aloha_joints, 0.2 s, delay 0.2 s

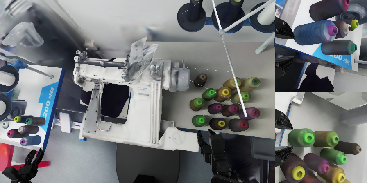R joints 40 -15 -31 -150 -8 70 30, 274 -364 136, 60 10 -80, 16 -99 0, 36. L joints 67 30 30 -90 49 -13 -19, 109 603 46, 77 16 -62, 21 -98 1, 39. Camera 296 -195 1051, 19 18 -97, 5 -98 -17
[1.174, 0.525, 0.523, -1.570, 0.851, -0.230, -0.327, 0.37, 0.697, -0.255, -0.533, -2.622, -0.147, 1.225, 0.527, 0.34]

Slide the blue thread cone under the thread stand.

[1.082, 0.579, 0.520, -1.415, 0.876, -0.205, -0.384, 0.37, 0.698, -0.257, -0.534, -2.619, -0.147, 1.224, 0.527, 0.33]
